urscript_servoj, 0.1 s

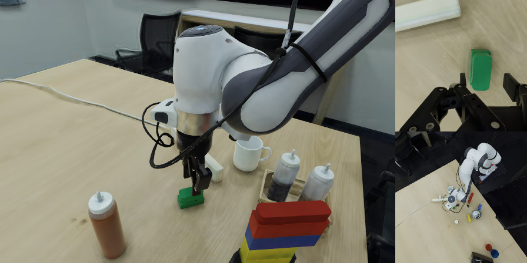R joints 13 41 15 -100 -15 140 -24, 588 303 69, 0 0 -100, -86 51 0, 55. Camera 356 611 485, 49 -67 -57, -78 -62 5
servoj([0.2355, 0.7098, 0.2633, -1.7525, -0.2542, 2.4394, -0.4202])
rq_move(94)

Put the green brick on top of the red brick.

servoj([0.2379, 0.7147, 0.2610, -1.7500, -0.2577, 2.4405, -0.4179])
